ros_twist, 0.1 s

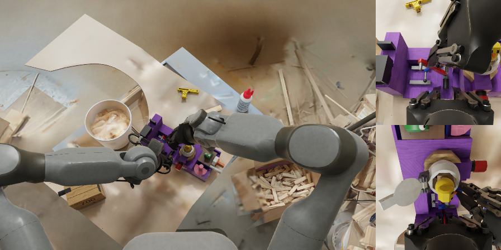R 516 16 85, 28 45 -85, -85 53 0, 6. L 470 9 42, 44 -24 -87, -53 -85 -3, 23. Camera 70 -43 1113, 44 -2 -90, -3 -100 1

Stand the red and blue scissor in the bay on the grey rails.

right_twist: {linear: {x: 0.000, y: 0.000, z: 0.000}, angular: {x: 0.00, y: 0.00, z: 0.00}}
right_gripper: {position: 0.000}
left_twist: {linear: {x: 0.020, y: -0.010, z: -0.032}, angular: {x: 0.00, y: 0.00, z: 0.00}}
left_gripper: {position: 0.022}
